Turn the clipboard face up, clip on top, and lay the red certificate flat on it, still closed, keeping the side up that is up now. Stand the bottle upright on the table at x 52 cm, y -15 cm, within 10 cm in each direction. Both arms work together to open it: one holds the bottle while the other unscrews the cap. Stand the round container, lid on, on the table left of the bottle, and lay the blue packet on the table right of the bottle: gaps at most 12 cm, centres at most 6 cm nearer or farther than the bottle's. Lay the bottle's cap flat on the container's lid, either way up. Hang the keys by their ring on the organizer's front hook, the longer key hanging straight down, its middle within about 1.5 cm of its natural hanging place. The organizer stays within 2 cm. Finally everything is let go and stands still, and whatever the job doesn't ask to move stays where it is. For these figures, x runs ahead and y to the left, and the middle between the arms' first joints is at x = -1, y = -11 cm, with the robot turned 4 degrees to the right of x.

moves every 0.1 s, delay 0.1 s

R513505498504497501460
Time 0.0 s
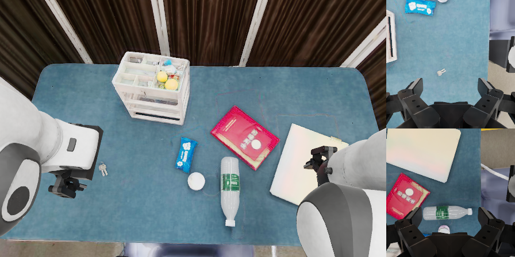C568 R561638267501600501490501401085e549556147 L435637279500600502491502400085e425556159

R526510495508494503460
R536511491510494503460
R534507491509494503460
R532501495509493502461
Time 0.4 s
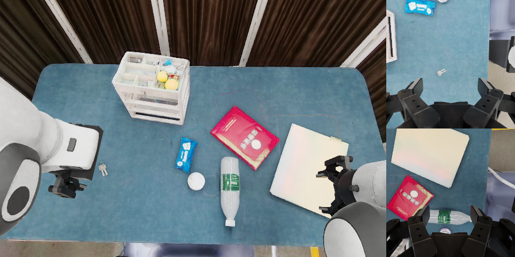C568 R573641264496599513498513401053e549560141 L435637279500600502491502400085e425556159

R534500494509493503470
R535501492509493503480
R533501492509493503489
R533501494509493503500
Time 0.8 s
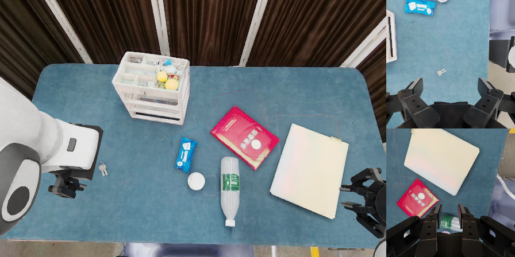C568 R587641262490596525507526404024e551563135 L435637279500600502491502400085e425556159

R533501494509493503500
R534500493509493503500
R534499493509494503500
R533501493508494503500
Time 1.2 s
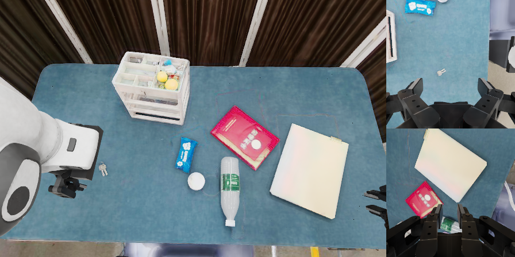C568 R601641259483592537514539409024e555565133 L435637279500600502491502400085e425556159

R531503494508493503500
R527508497509493503500
R524512498509493503500
R517519498509493504500
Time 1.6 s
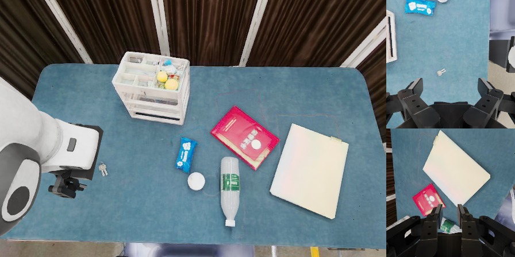C568 R612644257475585546521551416024e561567131 L435637279500600502491502400085e425556159

R514523499509493504500
R510528500509493503500
R507532501509493503500
R505534501509494503500
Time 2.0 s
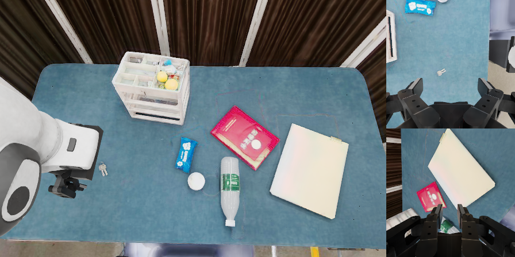C568 R616654256467578553526562426024e570571130 L435637279500600502491502400085e425556159

R506535501509494503500
R506535501509493503500
R505534501509493503500
R506533501510494504500
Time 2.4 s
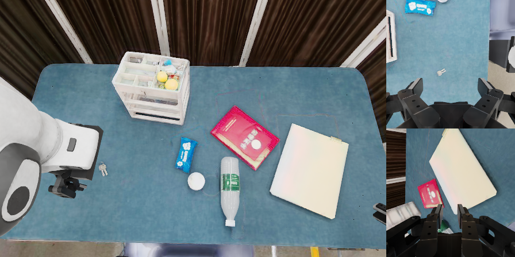C568 R617669256458569559530572437024e582576130 L435637279500600502491502400085e425556159

R506533500510494503500
R506535499509493503500
R506534500509493503500
R506534500509493503500
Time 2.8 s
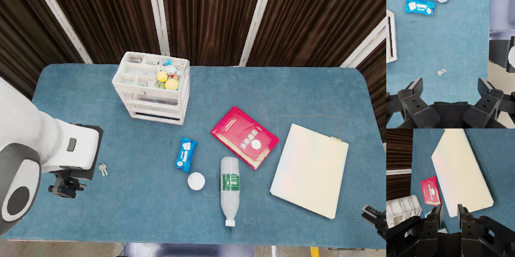C568 R619681255450559563531580449024e593586129 L435637279500600502491502400085e425556159

R507534500509493503500
R504521499505496502500
R503518500503497501500
R501517499502497500500
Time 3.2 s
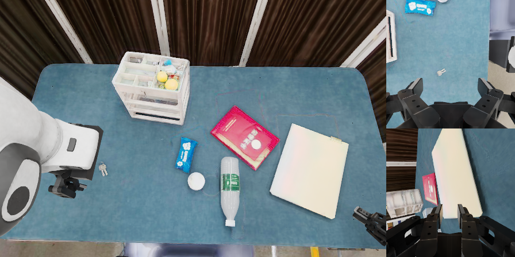C568 R621692256444551565531586460024e603599128 L435637279500600502491502400085e425556159

R501523499503497501500
R503515501
R502510500
R501509499
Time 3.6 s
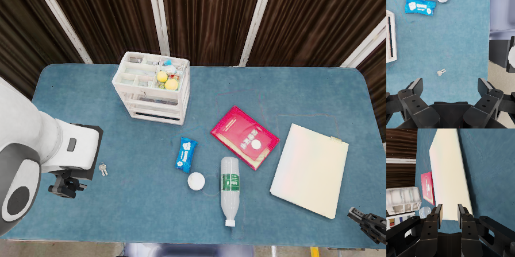C568 R621698256441548566531588464024e606605128 L435637279500600502491502400085e425556159

R500512499500499500500
R501511500
R501508501
R501508500501499500500
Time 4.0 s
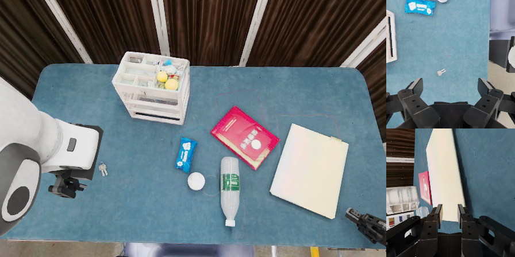C568 R621702255441548565531588464024e608607129 L435637279500600502491502400085e425556159

R501508500
R501509500
R501505499
hold
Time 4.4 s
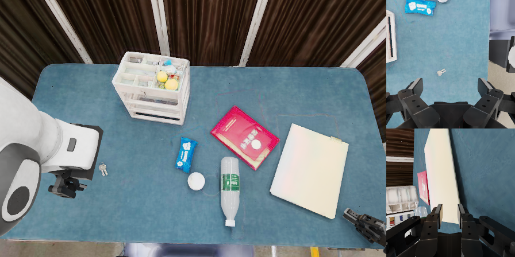C568 R621705255440547565531588465024e609609129 L435637279500600502491502400085e425556159

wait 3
R500503501
R499506502
R499507502
R499508501
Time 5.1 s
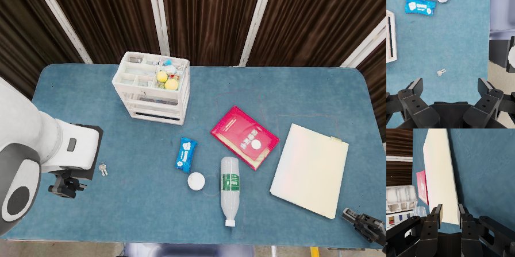C568 R620707256440547565532588465024e609609130 L435637279500600502491502400085e425556159

R499507501
R499507501
R500505501
R501505500
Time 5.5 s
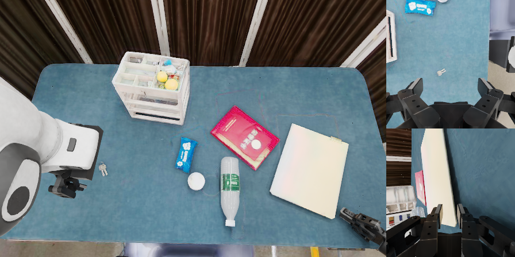C568 R620709256440547565532588465024e610611130 L435637279500600502491502400085e425556159

R501504500
R500504500
R500504500
R500504500
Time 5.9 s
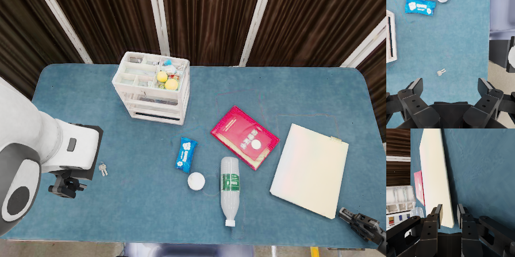C568 R620710256440547565532588465024e611612131 L435637279500600502491502400085e425556159

R500505500
R500505501
R501505500
R500504500
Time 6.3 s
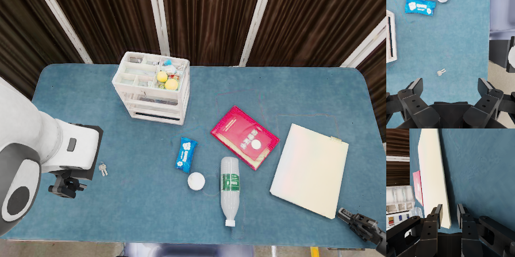C568 R620711256440547565532588465024e611612131 L435637279500600502491502400085e425556159

R500505500
R500500500
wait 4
R490500504500501500500
R480500508500503500500
R478500509
R486500505
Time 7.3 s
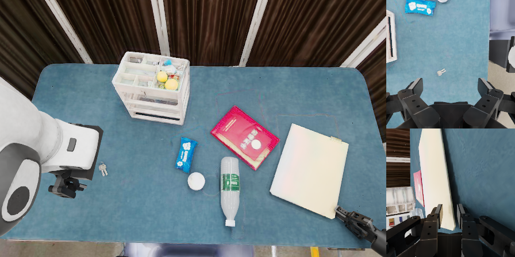C568 R616711258442547566531588465024e611613130 L435637279500600502491502400085e425556159

R495501501
R498500502
R498500501500500500476
R499500501500500500476
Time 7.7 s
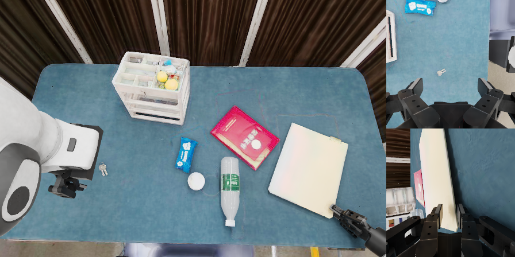C568 R613711259442547567531588465022e611613130 L435637279500600502491502400085e425556159

R499500500500500501480
R499500500500500501489
R499500500500500500490
R500500500500500500490
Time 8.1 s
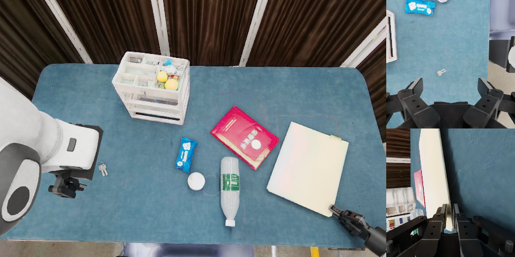C568 R613711259442547567531588465010e610613130 L435637279500600502491502400085e425556159

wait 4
R497484502503499498490
R494468504506498495490
R491457505508498494490
R491459503507498494492
